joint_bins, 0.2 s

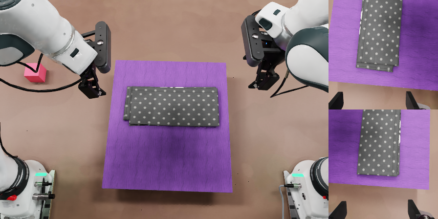R joints 20 -38 18 -146 26 115 -68, 268 -229 337, -2 25 -97, 100 5 -1, 90. L joints 79 50 -137 -145 30 117 9, 247 190 337, 1 -26 -97, -100 -6 1, 89. Camera -96 7 1032, 34 1 -94, 0 -100 -1

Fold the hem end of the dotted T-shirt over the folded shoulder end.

128 128 128 128 128 128 128 255 129 129 128 127 128 128 128 255
